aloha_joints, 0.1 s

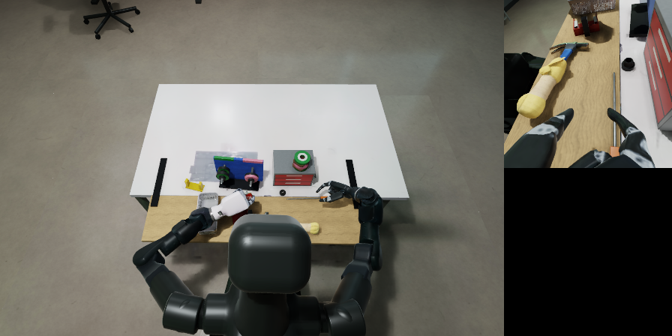R joints -46 -35 -1 40 -11 5 64, 514 -241 88, -25 79 -56, 97 17 -20, 40, tips 8 88 175, 8 147 189, -5 90 119, -23 94 124, -42 95 121. L joints -40 41 -47 -2 86 -7 24, 474 70 125, 78 -33 -54, -3 -87 49, 39, tips -14 106 165, -14 168 173, 1 110 113, 22 112 112, 38 116 113. Camera -89 12 1257, 53 4 -85, 4 -100 -1
[-0.697, 0.721, -0.819, -0.041, 1.493, -0.124, 0.422, 0.42, -0.014, 0.106, 0.165, -0.014, 0.168, 0.173, 0.001, 0.110, 0.113, 0.022, 0.112, 0.112, 0.038, 0.116, 0.113, -0.805, -0.605, -0.022, 0.706, -0.200, 0.084, 1.123, 0.44, 0.008, 0.088, 0.175, 0.008, 0.147, 0.189, -0.005, 0.090, 0.119, -0.023, 0.094, 0.124, -0.042, 0.095, 0.121]

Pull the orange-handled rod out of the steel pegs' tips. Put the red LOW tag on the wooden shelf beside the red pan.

[-0.699, 0.676, -0.801, -0.018, 1.358, -0.155, 0.444, 0.00, -0.014, 0.105, 0.165, -0.014, 0.168, 0.173, 0.001, 0.110, 0.113, 0.022, 0.112, 0.112, 0.038, 0.116, 0.113, -0.813, -0.602, 0.011, 0.691, -0.068, 0.197, 1.179, 0.59, 0.008, 0.087, 0.175, 0.008, 0.149, 0.189, -0.005, 0.090, 0.119, -0.023, 0.094, 0.124, -0.042, 0.095, 0.121]
